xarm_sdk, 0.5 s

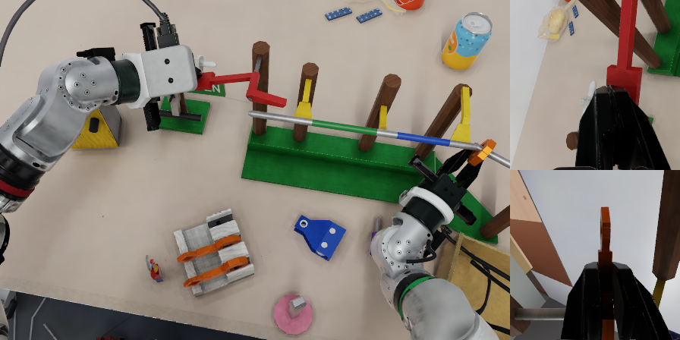R 430 -280 141, 85 -50 19, 47 87 18, 9. L 432 104 198, 68 -52 -53, -72 -33 -60, 0. Camera 75 -59 662, 45 10 -89, 22 -97 0
right.set_servo_cartesian([429.5, -280.3, 141.4, 44.0, 75.0, 14.7])
right.set_gripper_position(89)
left.set_servo_cartesian([431.7, 104.1, 198.2, -131.1, -36.8, -99.8])
left.set_gripper_position(0)

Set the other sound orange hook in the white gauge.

right.set_servo_cartesian([430.3, -254.5, 139.1, 43.3, 75.5, 29.9])
right.set_gripper_position(0)
left.set_servo_cartesian([431.7, 104.1, 198.1, -131.0, -36.7, -99.9])
